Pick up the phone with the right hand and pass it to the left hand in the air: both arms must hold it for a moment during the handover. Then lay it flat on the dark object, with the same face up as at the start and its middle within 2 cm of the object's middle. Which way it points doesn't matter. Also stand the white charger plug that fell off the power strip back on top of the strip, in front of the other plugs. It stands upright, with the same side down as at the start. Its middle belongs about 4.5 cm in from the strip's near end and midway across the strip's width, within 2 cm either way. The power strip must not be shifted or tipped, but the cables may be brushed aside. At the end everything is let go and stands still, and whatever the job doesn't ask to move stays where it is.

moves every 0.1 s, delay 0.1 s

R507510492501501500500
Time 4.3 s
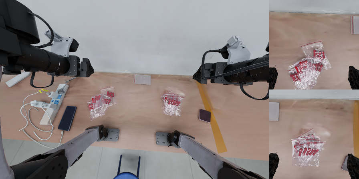C565 R577570293504589546600499494094 L444567302503587549600500493094

R513519485503503500500
R518525478505504500500
R518519478510503498500
R515511485512501497500
R515512487513500497500
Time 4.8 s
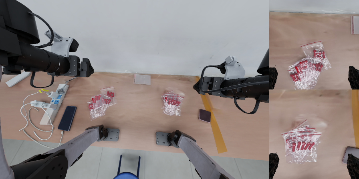C565 R584582283508589544599500484094 L444567302503587549600500493094

R516515489513500497500
R515516488512500497500
R515516489513500497500
R516516489514500496500
R515515490513500496500
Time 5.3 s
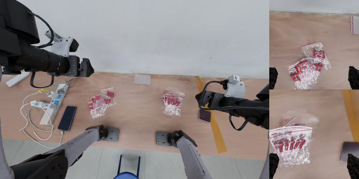C565 R591594274513585551597501474094 L444567302503587549600500493094

R515515490513499495500
R516515491513499494500
R516515491513499494500
R516516491513499493500
R517516491513499492500
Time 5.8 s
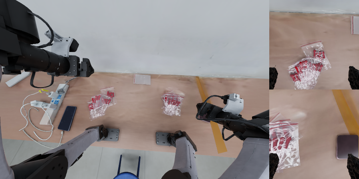C565 R599606266519580557593503465094 L444567302503587549600500493094

R516515491512499492500
R517515491512499491500
R518516491512499491500
R517515492512498491500
R518516492511498491500
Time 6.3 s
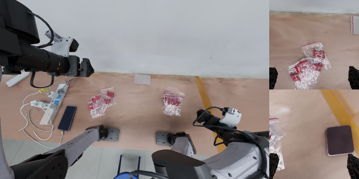C565 R605617258528574562590504456094 L444567302503587549600500493094

R519516492510498491500
R518518492509498492500
R513509497508497492500
R512505499507496491500
R511503500506496491500
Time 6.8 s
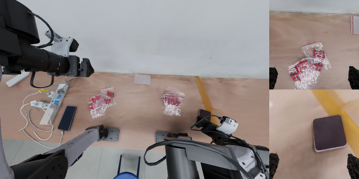C565 R611627253532569565588504452094 L444567302503587549600500493094

R510505498506497493500
R508504499506497495500
R506502500505497495500
R505500502505497495500
R504501502505497496500
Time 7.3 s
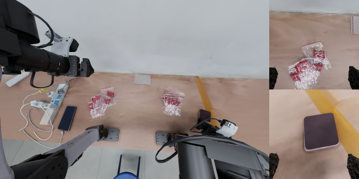C565 R614630250535566566587502452094 L444567302503587549600500493094

R503502501505498497500
R503502501505498497500
R502500502505497497500
R501498504505497497500
R499496505504497498500
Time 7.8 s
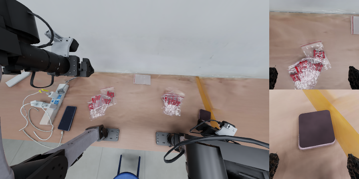C565 R616633249536565567587501451094 L444567302503587549600500493094

R498495505504497498500
R498495505504497498500
R498495505504497499500
R498496505504498499500
R498498503
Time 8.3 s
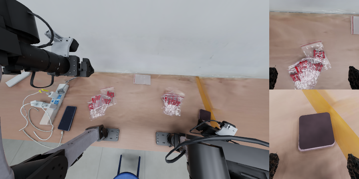C565 R616632249537563568588500453094 L444567302503587549600500493094

R498499502
hold
hold
hold
hold
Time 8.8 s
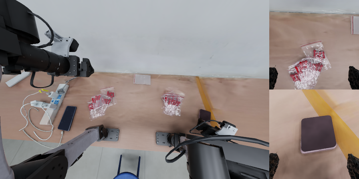C565 R615632250536561570588501453094 L444567302503587549600500493094

R507508505499496501500
R514513510499493501500
R516512509499493499500
R520506510499494495500
R524498509499496491500
R524499510499497492500
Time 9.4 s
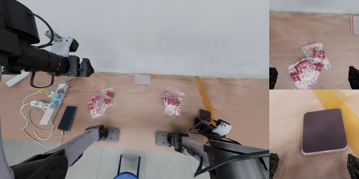C565 R616639253528563573591506460094 L444567302503587549600500493094

R522500508499498495500
R520498505499500496500
R518498505499501496500
R517499505499501497500
R516501506499502498500
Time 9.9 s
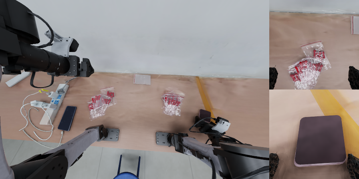C565 R619640256528561574593503463094 L444567302503587549600500493094

R514503505
R514502504499503498500
R512501502498503499500
R509502500498503500500
R507502499497502500500
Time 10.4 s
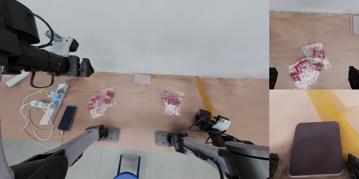C565 R621640258528560575593502463094 L444567302503587549600500493094

R507502498497502500500
R506502498497502501500
R506502498497502501500
R506501499498502500500
R506500499
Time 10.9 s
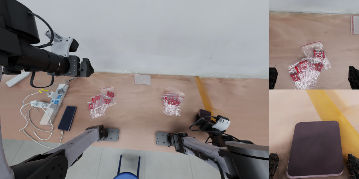C565 R622641258528561574593502463094 L444567302503587549600500493094

R505500499
R504500499
R502500499
hold
hold
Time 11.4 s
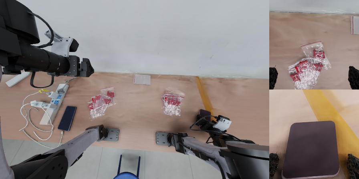C565 R623641258530562573592501462094 L444567302503587549600500493094

hold
R500500500500500500492
R500500500500500500492
R500500500500500500484
R499500500500500500484
R499499501500500500484
R499499501500500500484
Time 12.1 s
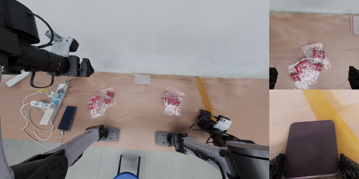C565 R623641258530562573592501461070 L444567302503587549600500493094

R499499501500500500484
R499500501500500500492
R499500500500500500492
R499500500500500500492
hold
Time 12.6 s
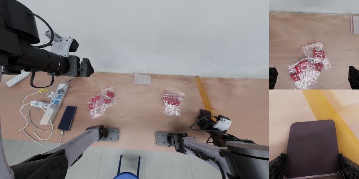C565 R623641258530562573592501461070 L444567302503587549600500493094

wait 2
R494485502 L507506499501504500500
R490471503 L514513497502508500500
R491472503 L513511498502508500500
R485469506502495500490 L516507498505511500500
R478470509502491502490 L517504501508513499500
R474466511502489501490 L520508499508515499500
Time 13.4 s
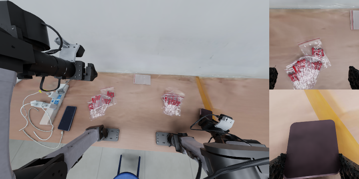C565 R618634258528564572592502462070 L447574300506588547599500487094

R468465514503484498490 L522507500508517498500
R462469515503480499490 L523506501509518498500
R460475516504479500490 L522506502508518498500
R457476518505477500490 L523507501508519498500
R454476519506475499490 L524507501509520497500
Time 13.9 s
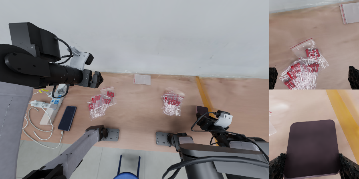C565 R608627261516566573597502477070 L452579299514586549596500472094

R462477517506478498490 L522505501508518497500
R461478517507477498490 L523505501509520497500
R458479517507475498490 L525505501509521496500
R467480515508480499490 L522504500508518497500
R464480516508479499490 L523504499508519496500
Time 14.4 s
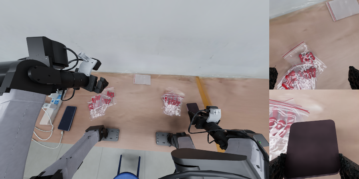C565 R592624266494567574600503506070 L458585298526583548589499453094

R462480516508477499490 L524505499509521496500
R455479519508473499490 L527508498509524495500
R453479518508473500490 L528509497509526494500
R453480517508473501490 L529508498510526494500
R454481517508473502490 L529508497510527493500
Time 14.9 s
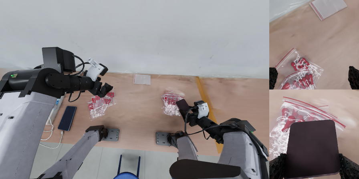C565 R576622270471567568593502537070 L465591297540580545576498435094

R455481516508474503490 L529507496509527493500
R456481517508474504490 L529507496509527493500
R456482516507475504490 L530510496508527492500
R456482517506476505490 L530513496506527492500
R457484518506477506490 L530514495505526491500
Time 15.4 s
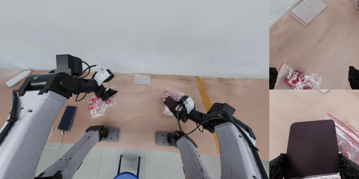C565 R558621274448567553572501570070 L472596295555575536555500417094

R458484520506477506490 L530512495505526491500
R459484522506478506490 L530513493505526491500
R458483523506478506490 L531512493505526490500
R471484520506486506490 L524508493504519491500
R470484520506486506490 L524508492503519491500
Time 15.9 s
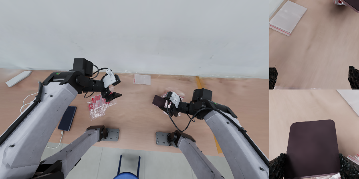C565 R542621278432566532544503590070 L481602295567570522531500405094

R466485520505484506490 L525508492503519491500
R468485519505486506490 L523508492501517492500
R465485520505486506490 L523510491501517491500
R465485519505486506490 L524509490501517491500
R463486520504485506490 L524510490500516491500
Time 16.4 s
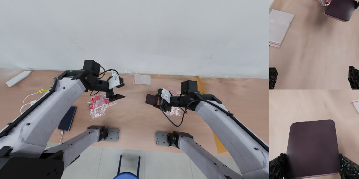C565 R530620281427566517526504596070 L487606294573567511514501401094

R466487519504487506490 L523509490499515492500
R472487517504491506490 L520506491499512492500
R476487515503493506490 L519505491499510492500
R480487513503494506490 L517503492499509493500
R482488512503495506490 L515502491498508493500
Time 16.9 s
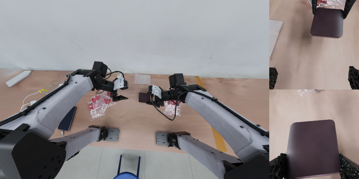C565 R521620285425566507513503599070 L492610293576565502501502400094

R484489511503495506490 L513502491498507493500
R485489510503495506490 L512501492498506493500
R485488511503496506490 L512501491497506494500
R485488510503496506490 L512502490497506494500
R486488510502496506490 L511502490496506494500
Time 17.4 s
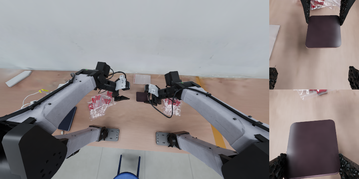C565 R517620286424565504508503600070 L494611293577564499497503400094

R489489509502497506490 L509500491497505494500
R492489508502498506490 L508500491496504494500
R493489506502498506490 L508498492497503495500
R493489506502498506490 L507498492497503495500
R493489506502498506490 L507498491496503495500
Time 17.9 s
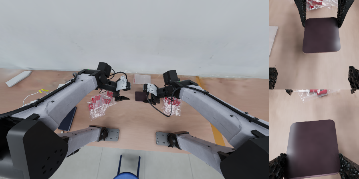C565 R516620287424565503507503600070 L495611293578563498495503400094

R493489506502498506490 L505499493497502495500
R494490504502498505490 L504500493497502497500
R495492502502498504490 L502500495498501498500
R497495501501499503490 L501500497
R498497500 L500500498
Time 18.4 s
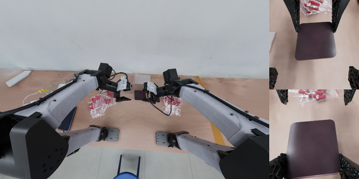C565 R514617288422562503506502600070 L497611292580559495492502400094

L499501498
L499501498
L499501498
hold
hold
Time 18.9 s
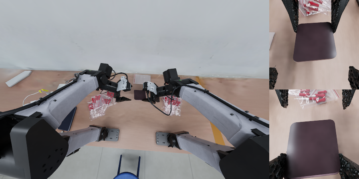C565 R514617288421561503506502600070 L497611291581559495492502400094

hold
L507504498
L514508497
L515508499
L515505506502498500500
L513502512504496500500
L512502511504496501500
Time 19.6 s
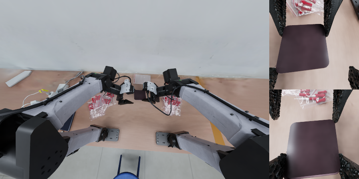C565 R514617288421561503505502600070 L502614287580559490489497401094

L511502511504496501500
L507500512505496501500
L506500512505497501500
L507500511505497501500
L508501511505497502500
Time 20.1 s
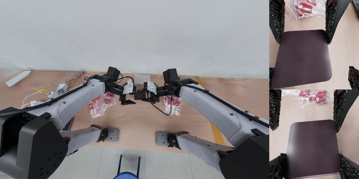C565 R514617288421561503505502600070 L505615287581558490490497401094

L508501511505497502500
L504501512505496502500
L502500512504496502500
L500500512504496502500
L500500512505497502500
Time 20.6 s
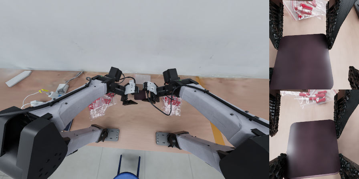C565 R514617288421561503505502600070 L507616287581558489490496401094

L500499512505497501500
L500499512505497501500
L500499510504497501500
L500499507503498501500
L500499504
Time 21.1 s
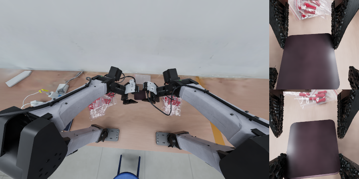C565 R514617288421561503505502600070 L507616289580560493492499400094

L500498502
L500498501
hold
L501498500
L501498500
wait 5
L500498500501500500492
L500498500501500500492
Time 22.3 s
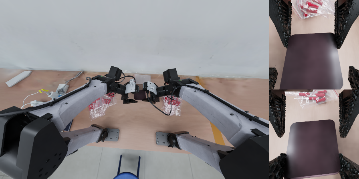C565 R514617288421562503506502600070 L507616289580560494493500400090

L500499500501500500484
L500500500500500500484
L500501500500500500484
L500501500500500500484
L500500499499500500484
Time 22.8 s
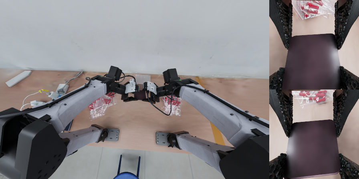C565 R514617288421562503505502600070 L507616290580560495493501400069

L500501499499500500492
L500501499499500500492
L500500499499500500492
hold
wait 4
R500500500500500500525
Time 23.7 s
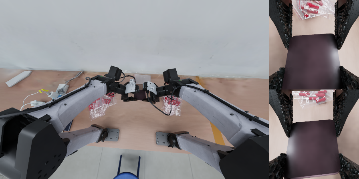C565 R514617288421562503505502600070 L507616290580560495493501400069

R500501500500500500525
R500501500500500500516
R500502499
R501503499
R501503499
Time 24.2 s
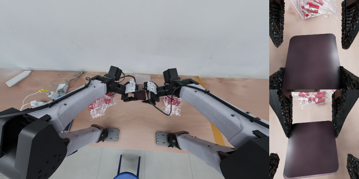C565 R514616289421561504505500600093 L507616290580560495493501400069

R511498498 L486499501
R521493498 L471499502
R519492497 L472499501
R521487497499500500500 L468497501501498498490
R522484494499500501500 L467495499502497497490
R526482494499502501500 L463494499502494496490
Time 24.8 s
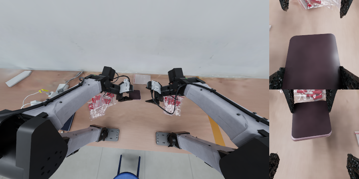C565 R521615289422562506507500600093 L496617291578562498499499400069

R528480494499506501500 L458493498502489496490
R525479492499509501500 L459493493502487496490
R519481492498509501500 L468494489501489496490
R522480493498512501500 L468495490500487496490
R527480493496515502500 L466496491500484496490
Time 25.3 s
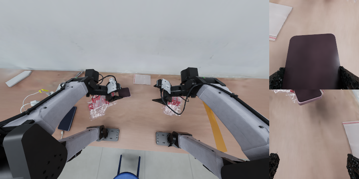C565 R532608289423562517519496598093 L479616294576563516519502402069

R522484493495512502500 L474497492500487495490
R511490493494507502500 L474497492500485496490
R501495494494503502500 L472497493500483495490
R499496495495501502500 L465497492500478495490
R500495496496501502500 L462497493501476496490
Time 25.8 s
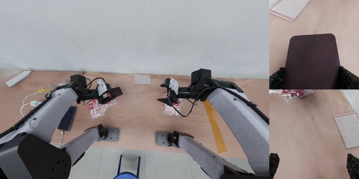C565 R538606289425562525530497595093 L463616294569563537545503411069

R500495497496501502500 L466497491500476495490
R499496498497501501500 L467497492500476495490
R499498499 L467498492500475495490
L467499492501475495490
L466499491502475496490
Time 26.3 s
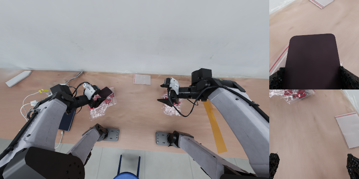C565 R537604288425562523530501595093 L447616291553562557572502431069

L465499492502475497490
L465499491503474498490
L465499491503474499490
L464500489503474499490
L463500489502474500490
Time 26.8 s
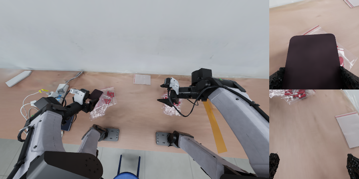C565 R537604288425562523531501595093 L433616286531561573592500461069

L462502486502474500490
L462503484502474501490
L461504482501473502490
L461505480501473502490
L461506478501473503490
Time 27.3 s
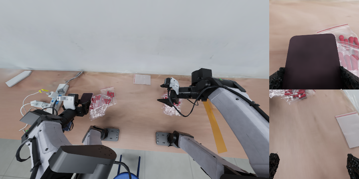C565 R537604288425562523531501595093 L420617280505560580600498495069

L460507476500473503490
L460508473500473504490
L459508472500472504490
L459508469500472505490
L458508467499473505490
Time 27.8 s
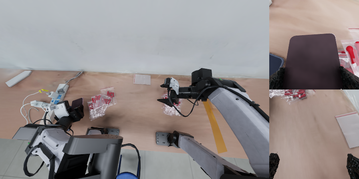C565 R537604288425562523531501595093 L407621270478561576595496530069

L467505476499481506490
L467505474499482506490
L468508473499482505490
L469509471499481504490
L471508473498484505490
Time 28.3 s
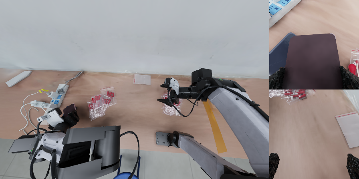C565 R537604288425562523531501595093 L397624260460562568584495553069

L474506477498487506490
L476505479498489506490
L479505481498491506490
L481503483498492506490
L483502484498493506490
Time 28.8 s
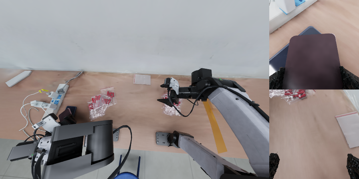C565 R537604288425562523531501595093 L392627254452561563578496563069

L484502486498494505490
L485502486498494505490
L485503486498494505490
L486501486497494506490
L488501489497495505490
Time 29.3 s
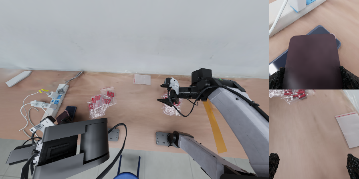C565 R537604288425562523531501595093 L389627251449561560574496567069

L490501491497496505490
L491501492498497504490
L492501493498497504490
L492501493498497504490
L493500494498498504490
